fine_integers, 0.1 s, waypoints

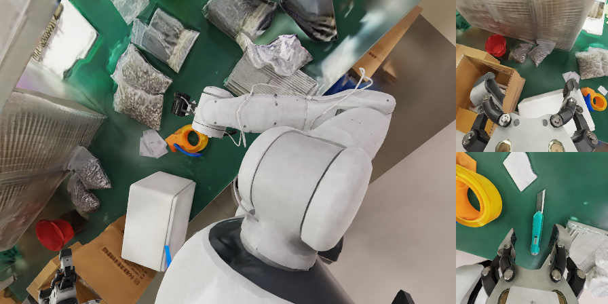R 254 -279 63, 29 1 -96, 0 -100 -1, 70. L 459 242 365, 83 -12 -54, -15 -99 -1, 120. Camera 60 -304 749, 14 21 -97, -93 -30 -20
25354,-27856,6315,-30964,36,-4617,7034,45874,24183,36479,26973,-2067,14664,12020

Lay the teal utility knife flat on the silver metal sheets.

23821,-27997,5223,-31089,233,-3800,6405,45874,24183,36479,26973,-2067,14664,12020
